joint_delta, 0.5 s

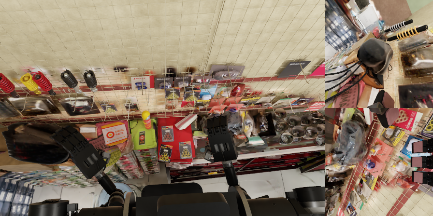R joints 91 -80 -130 -114 -99 28 63, 410 -224 318, 67 61 -42, 74 -56 38, 78, tips -29 90 163, -8 171 195, -13 196 171, -11 215 142. L joints 82 73 140 109 100 -84 125, 358 482 294, 94 1 -35, -11 -94 -33, 122, tips -34 -91 164, 69 -223 214, 64 -249 188, 62 -267 155. Camera 50 59 1447, 41 -1 -91, -5 -100 -1

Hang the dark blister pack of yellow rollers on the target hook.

R477485488529424223575500t500500500i501500500m500500500r501500500 Li500500500m499500500
